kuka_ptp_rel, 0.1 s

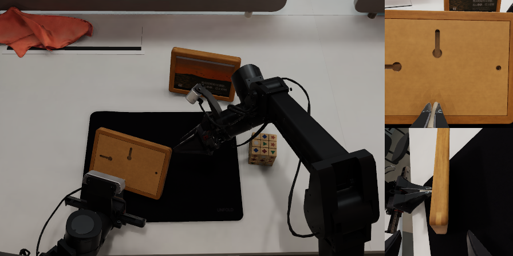R joints 15 126 103 -57 -62 -31, 393 -35 115, -18 87 -46, 70 -22 -68, 62. L joints -41 96 19 55 -21 -7, 326 103 49, 88 -30 -36, -31 -95 2, 6. Camera 3 -23 857, 50 -4 -87, -2 -100 3

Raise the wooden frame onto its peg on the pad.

R: PTP_REL {A1 -0.02, A2 0.04, A3 -0.07, A4 -0.02, A5 -0.04, A6 -0.18}
L: PTP_REL {A1 -0.07, A2 -0.04, A3 -0.02, A4 -0.04, A5 -0.06, A6 -0.03}
L: GRIP(0.0)
